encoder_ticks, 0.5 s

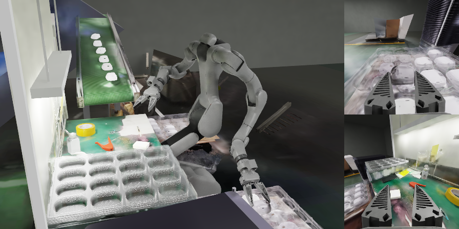R joints -98 -57 -12 -153 57 -38 -13, 433 22 459, 65 67 -37, 72 -70 -1, 87. L joints 136 -5 -17 -93 -44 -27 41, -3 627 100, 8 86 -51, 100 -9 0, 84. Camera 883 1744 1064, -33 -88 -34, -94 35 0
939,1400,1913,310,2697,1610,1901,87,3592,1987,1850,988,1551,1745,2517,84

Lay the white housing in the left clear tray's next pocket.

939,1400,1913,310,2697,1610,1901,88,3554,1999,1856,1066,1541,1709,2492,81
